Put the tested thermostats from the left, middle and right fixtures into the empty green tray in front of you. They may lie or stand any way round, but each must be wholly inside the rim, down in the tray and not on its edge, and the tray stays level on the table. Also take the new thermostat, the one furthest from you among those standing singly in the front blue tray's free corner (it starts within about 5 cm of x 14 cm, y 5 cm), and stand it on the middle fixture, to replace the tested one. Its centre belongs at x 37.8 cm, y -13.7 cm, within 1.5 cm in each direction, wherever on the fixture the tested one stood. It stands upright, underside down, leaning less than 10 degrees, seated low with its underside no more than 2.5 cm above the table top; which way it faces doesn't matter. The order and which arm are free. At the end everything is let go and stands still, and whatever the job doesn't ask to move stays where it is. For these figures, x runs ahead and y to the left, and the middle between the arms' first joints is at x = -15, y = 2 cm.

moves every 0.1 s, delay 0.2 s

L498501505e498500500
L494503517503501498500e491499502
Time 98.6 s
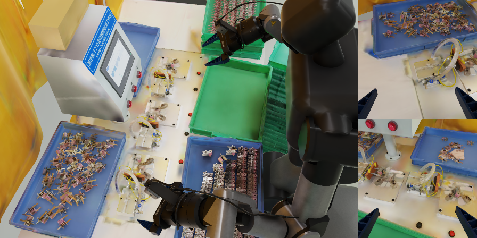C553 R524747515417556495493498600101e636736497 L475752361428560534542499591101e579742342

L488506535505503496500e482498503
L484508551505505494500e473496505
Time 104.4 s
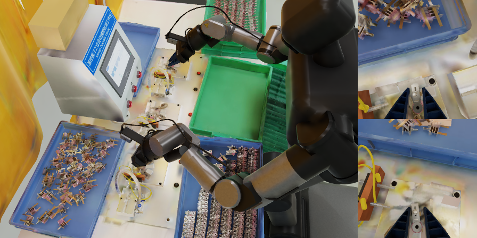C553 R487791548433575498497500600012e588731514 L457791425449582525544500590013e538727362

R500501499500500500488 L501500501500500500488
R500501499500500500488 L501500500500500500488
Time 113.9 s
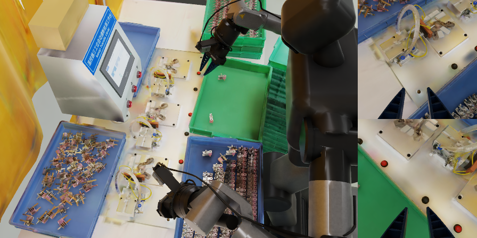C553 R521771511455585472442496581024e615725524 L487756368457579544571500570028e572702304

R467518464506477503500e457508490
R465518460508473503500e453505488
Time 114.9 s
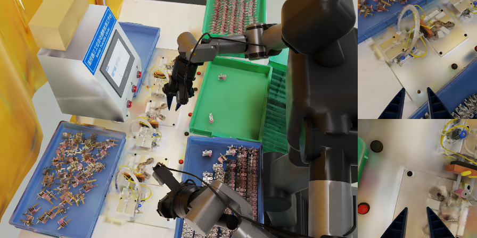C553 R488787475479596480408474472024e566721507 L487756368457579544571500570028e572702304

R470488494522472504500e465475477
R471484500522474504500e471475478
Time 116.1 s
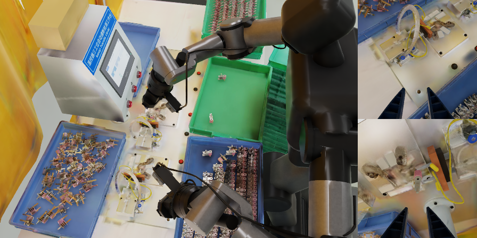C553 R468777476473595518445500416024e546705492 L487756368457579544571500570028e572702304

R499506501
R498514501
R499519500
R500521501
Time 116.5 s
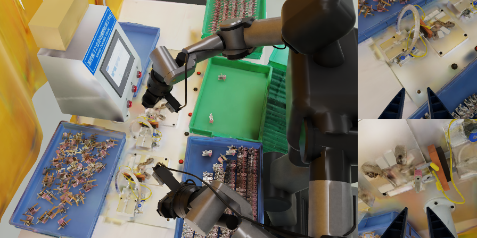C553 R467780476473595518445500416024e546706491 L487756368457579544571500570028e572702304

R500520501
R500519501e499500495
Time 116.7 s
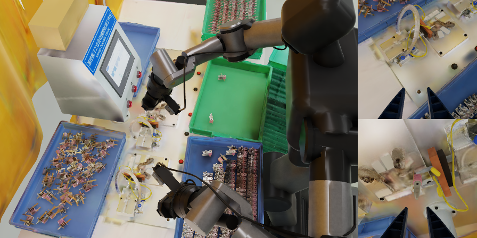C553 R467784476473595518445500416024e547707489 L487756368457579544571500570028e572702304

R499517501e498498495
R497513503
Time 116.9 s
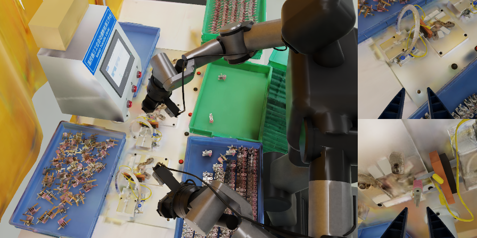C553 R467787476473595517445500417024e546707488 L487756368457579544571500570028e572702304

R498511501
R498510500
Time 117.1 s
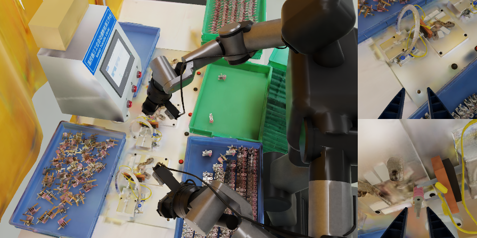C553 R467791477473595518445500416024e546707486 L487756368457579544571500570028e572702304

R499506500500500501475
R500501500500501501475
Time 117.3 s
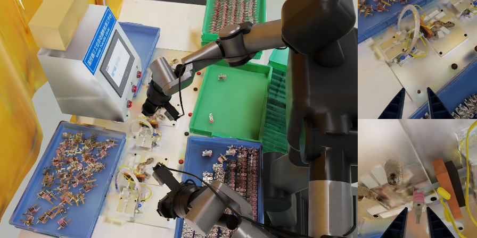C553 R466792477473595518445500416018e546708485 L487756368457579544571500570028e572702304

R500501501500500500488
R500501502500500500488
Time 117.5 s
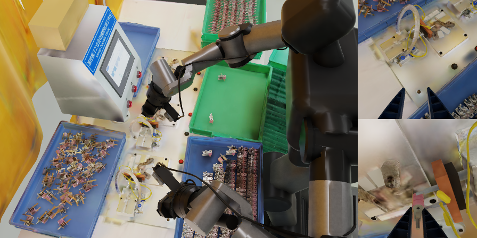C553 R466792477472594518445500417012e546708485 L487756368457579544571500570028e572702304

R500500501500500500488
R502486502
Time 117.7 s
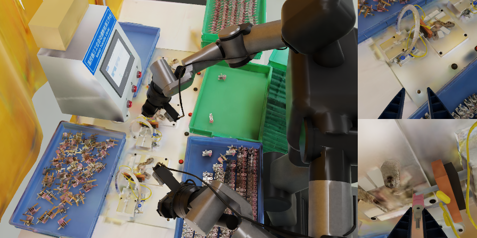C553 R466792477472594518445500417012e546708485 L487756368457579544571500570028e572702304

R504471503
R516466508500507500490
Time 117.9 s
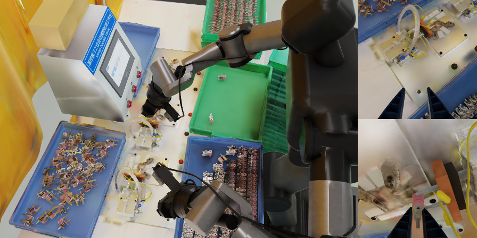C553 R467791477473595518445500416012e546707487 L487756368457579544571500570028e572702304

R528468511500514500490
R536473513500515500490e509488538
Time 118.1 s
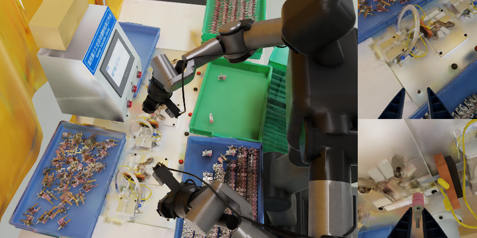C553 R470783478474595519441500420012e547706493 L487756368457579544571500570028e572702304

R538475513500514501490e508480537
R537474515502513500490
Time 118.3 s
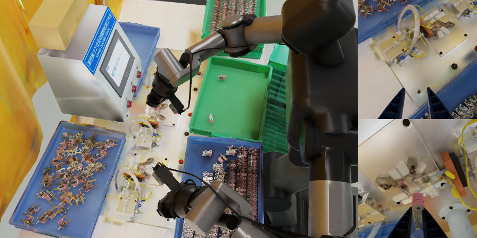C553 R480776481477595522429499430012e549703502 L487756368457579544571500570028e572702304

R536474513501513500490
R518483510501507501490
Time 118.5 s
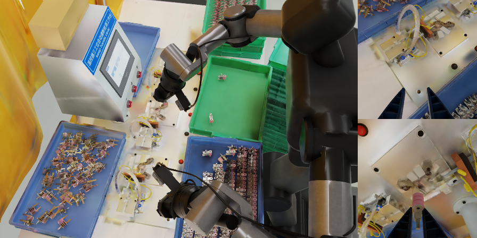C553 R488772483480595524421500438012e550697509 L487756368457579544571500570028e572702304

R503494506
hold
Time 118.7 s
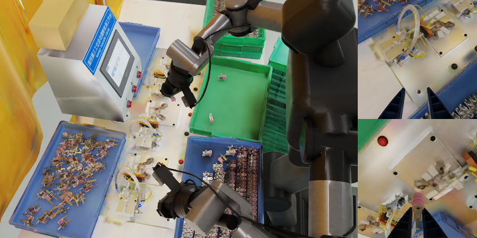C553 R491769485480595526419500441012e551694511 L487756368457579544571500570028e572702304

hold
hold
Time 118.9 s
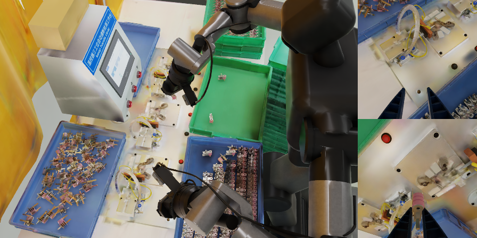C553 R491769485480595526419500441012e551693512 L487756368457579544571500570028e572702304

R503501503e502499503
R513507509500503501490e508499512
R528514518499506501490e516500522
R544521524498508499490e525499531
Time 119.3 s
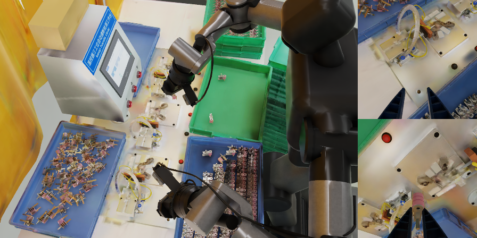C553 R494770487480594526417498444012e553692515 L487756368457579544571500570028e572702304

R557524526497510498490e531497534
R568524524496510497490e535494534
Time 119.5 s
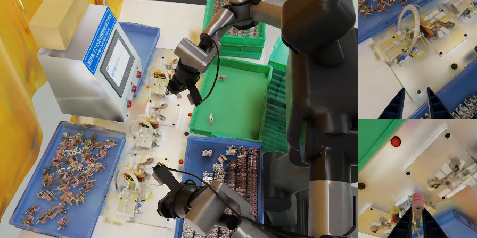C553 R501773491481595526415497448012e557692519 L487756368457579544571500570028e572702304

R573520519496510495490e536492532
R571516514496510494490e533491525
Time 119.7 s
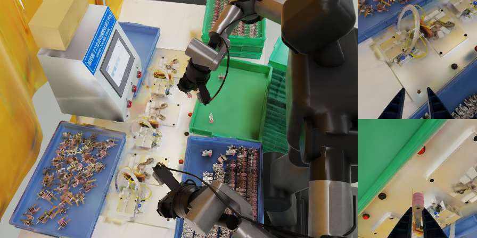C553 R518779496485596523410497457012e566690528 L487756368457579544571500570028e572702304

R559511508496508495490e527491519
R538506505497505497490e518494512
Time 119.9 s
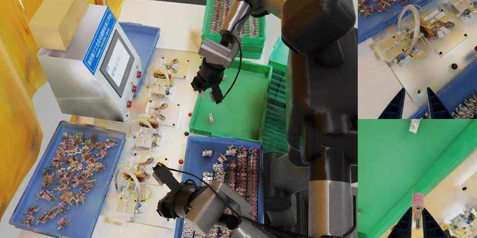C553 R529781498489597522407498463012e570689531 L487756368457579544571500570028e572702304

R515502502e508498505
R504500501
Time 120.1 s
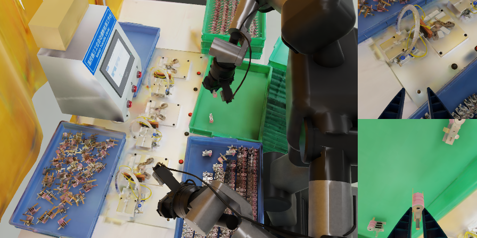C553 R537783499493598520406500466012e574688534 L487756368457579544571500570028e572702304

hold
hold
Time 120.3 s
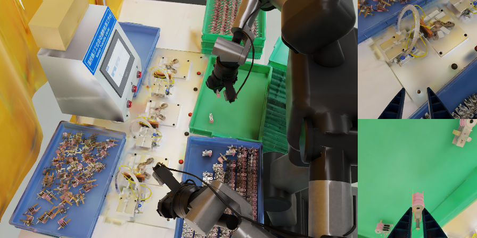C553 R538783499493598519406500467012e575687535 L487756368457579544571500570028e572702304

hold
R499508500
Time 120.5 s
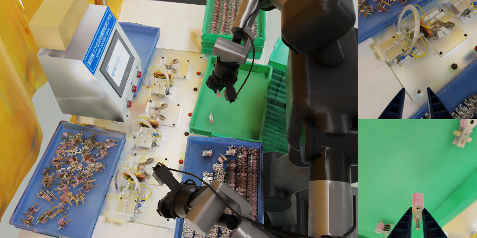C553 R538783499493598519406500467012e575688535 L487756368457579544571500570028e572702304

R499516500
R502521500
R502521500
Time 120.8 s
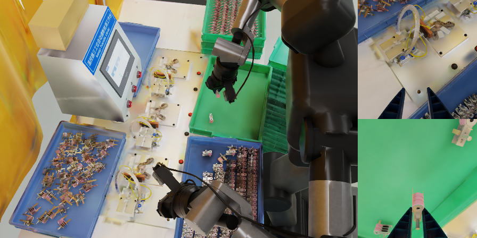C553 R538786499492598519406499467012e575690534 L487756368457579544571500570028e572702304

R502519499e492503495
R502517499e491501494
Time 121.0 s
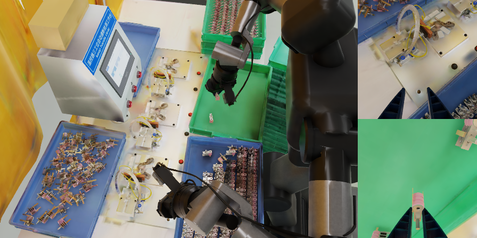C553 R538789500492598519406499467012e575691534 L487756368457579544571500570028e572702304

R499508501501499500517
R499503500501499500517
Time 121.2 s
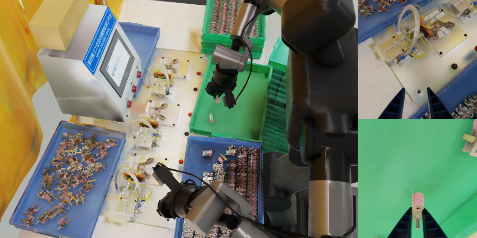C553 R538793499493598519406500467012e574691533 L487756368457579544571500570028e572702304

R499500499500500500513
hold
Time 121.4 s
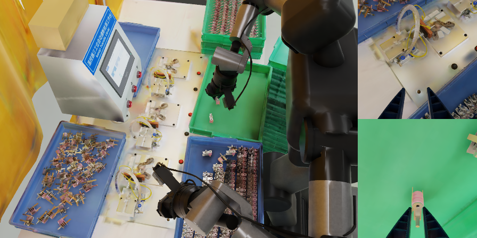C553 R538794499493598520406500466026e573692532 L487756368457579544571500570028e572702304

hold
hold
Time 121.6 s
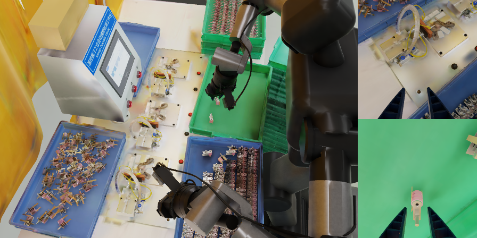C553 R538794499493598520406500467027e573692532 L487756368457579544571500570028e572702304

hold
R498481503
R497462506
R492460489497501500509
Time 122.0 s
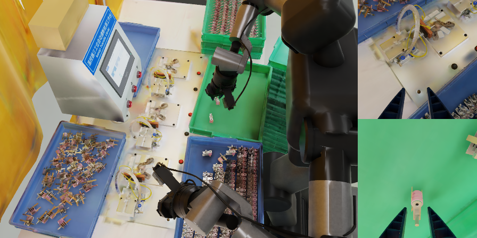C553 R539791499494598519406501467027e573689533 L487756368457579544571500570028e572702304

R491467469494503499509
R489471459493503499518
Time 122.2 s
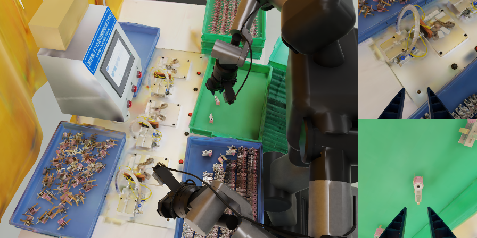C553 R538783499495598518405501468031e573685534 L487756368457579544571500570028e572702304

R489472457493503499514e477484486
R489474457493503499508e476481484
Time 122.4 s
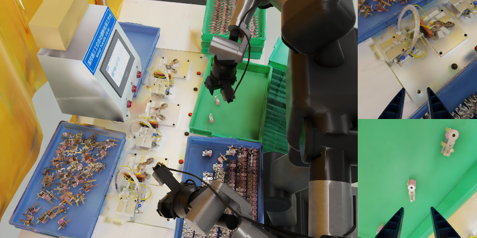C553 R536775488498599511404501473044e569682531 L487756368457579544571500570028e572702304

R488474460493502499500
R493485477496501499500
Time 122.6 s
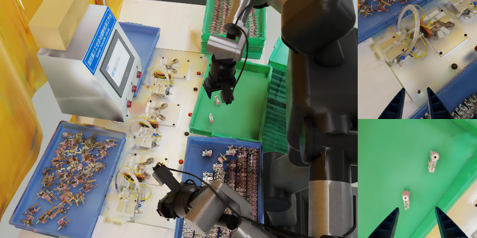C553 R534770479499600506403501475049e564679528 L487756368457579544571500570028e572702304

R496495494
hold
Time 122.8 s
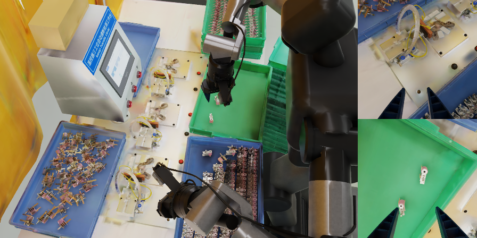C553 R533768475499600504403500476049e563678527 L487756368457579544571500570028e572702304

hold
hold
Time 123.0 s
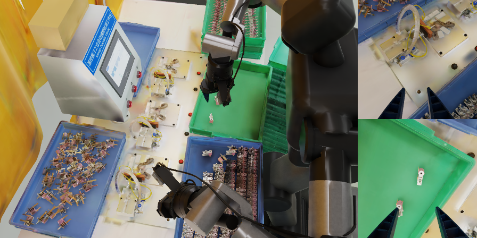C553 R533768475500600503403500475049e562679527 L487756368457579544571500570028e572702304

R500505489496499499500e498507498
R497518463486499495500e496525494
R495530433474500491500e495547488
R492534417467503490500e500562484
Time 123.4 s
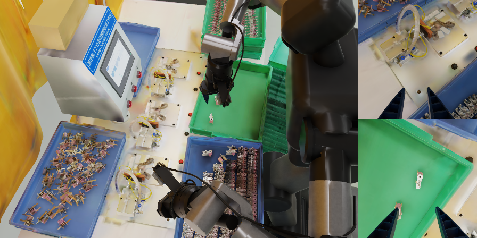C553 R531772465504599489404501474049e561686525 L487756368457579544571500570028e572702304

R489531419465508492500e508566481
R487525436470511494500e514557483
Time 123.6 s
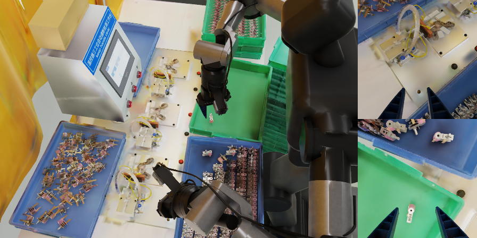C553 R528778447509593465403500476049e562698522 L487756368457579544571500570028e572702304

R491516463481509495500e513538488
R497507486492505497500e507516495
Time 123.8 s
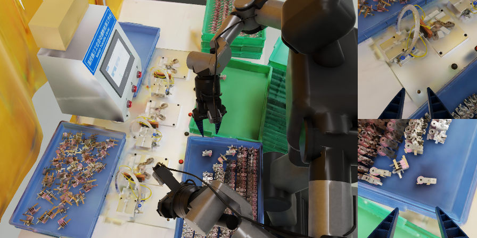C553 R526782437509586450402499481049e563705519 L487756368457579544571500570028e572702304

R499502497
hold
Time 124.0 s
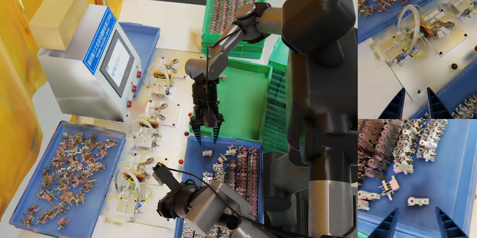C553 R525784434509582444401500485049e565710518 L487756368457579544571500570028e572702304

hold
hold
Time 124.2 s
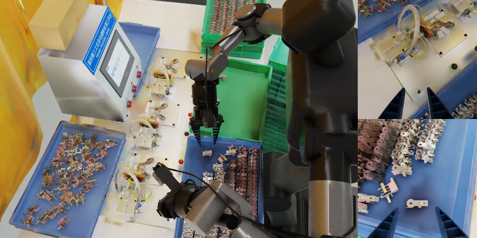C553 R525784433509582443401500485049e565711517 L487756368457579544571500570028e572702304

R501507497
R501513494
R503516494
R503515494
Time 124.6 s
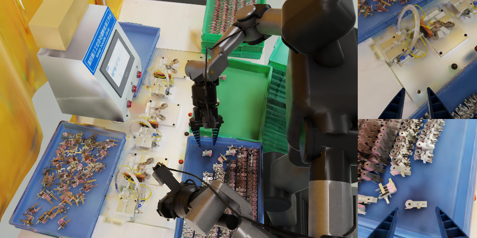C553 R525787432508582443401500485049e565712516 L487756368457579544571500570028e572702304

R502514495
R502514495
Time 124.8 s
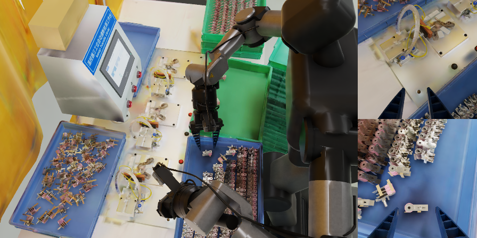C553 R525790431508582443401500485049e565714515 L487756368457579544571500570028e572702304

R502512496
R503511496
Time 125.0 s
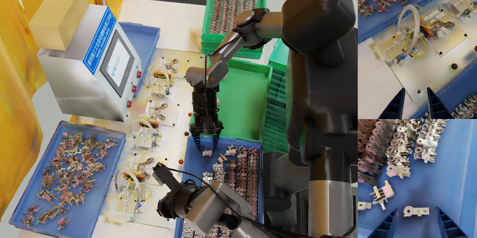C553 R525792430508582443401500485049e565715514 L487756368457579544571500570028e572702304

R501506498500499501460
R501503500500499500460
